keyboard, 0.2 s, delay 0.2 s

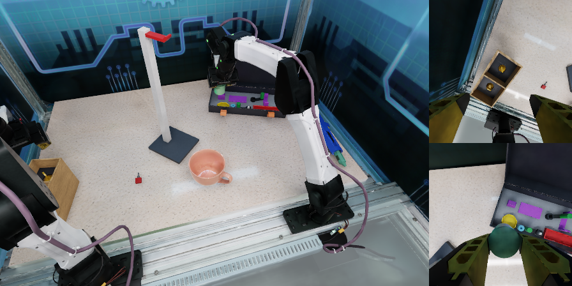R 21 553 790, -13 88 46, 97 2 22, 43. L -476 466 373, -16 97 20, 80 0 60, 93. Camera 694, 0 75 66, 100 0 0

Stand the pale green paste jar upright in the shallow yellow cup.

R> d1 f9 w2 x43
